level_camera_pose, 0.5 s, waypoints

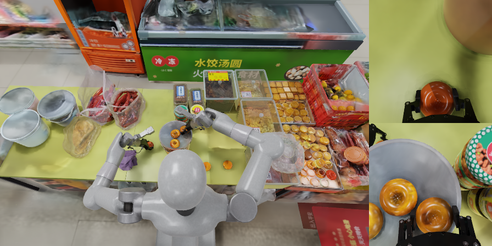R -8 1091 624, -43 86 27, 53 0 85, 60. L -263 1267 593, 41 86 29, 57 0 -82, 52. Camera 1284, -1 85 52, 100 1 0
R498773406457586527553500585060 L434817398541586529557500418052

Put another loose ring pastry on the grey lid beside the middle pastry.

R498769406457587526553500585061 L434811398541587528557499418011
